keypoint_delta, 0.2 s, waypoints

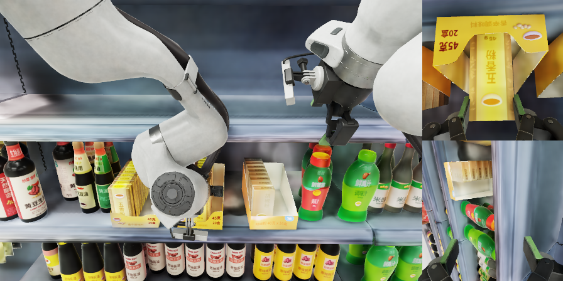R 232 168 513, 1 77 64, 1 -64 77, 86. L -32 405 622, 8 53 84, -100 2 8, 56. Camera 520, 0 37 93, 100 0 0

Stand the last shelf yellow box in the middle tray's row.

L499500498471503502530502497
